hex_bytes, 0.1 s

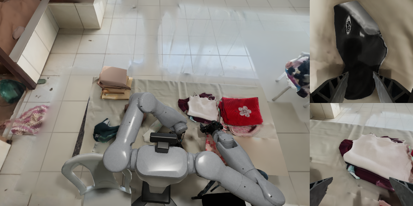R 373 1119 516, -15 59 80, 98 0 18, 82. L 152 1237 447, 0 100 0, -93 0 -36, 36. Camera 1292, 1 86 51, 100 -1 0

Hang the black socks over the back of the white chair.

80080080080080080001A7FC7FD80F8008008008E8
